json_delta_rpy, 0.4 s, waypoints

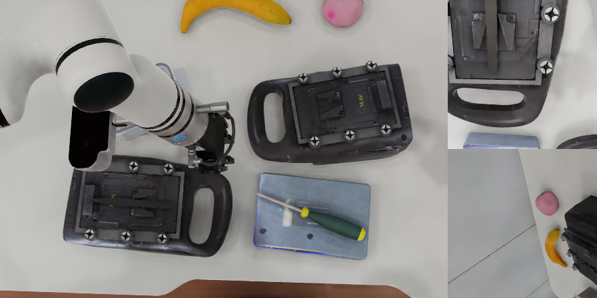R 316 -255 219, 69 66 -30, -56 21 -81, 42. L 327 56 130, 4 -27 -96, 100 1 4, 24. Camera 139 9 800, 27 7 -96, 2 -100 -7

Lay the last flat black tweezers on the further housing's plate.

{"right": {"position": {"x": -0.1, "y": 0.1, "z": -0.2}, "rotation": {"roll": 0.0, "pitch": 0.1, "yaw": 0.0}, "grip": 0.66}, "left": {"position": {"x": 79.2, "y": 136.0, "z": -12.6}, "rotation": {"roll": -10.2, "pitch": 2.0, "yaw": 22.8}, "grip": 0.35}}
